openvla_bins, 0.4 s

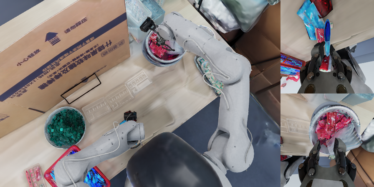R 112 -279 1148, -8 2 100, 62 -78 7, 44. L -27 237 1215, 1 25 97, 99 -10 1, 14. Camera 1306, 0 -25 -97

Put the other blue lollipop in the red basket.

118 172 118 125 130 76 96 94 151 105 128 131 140 0
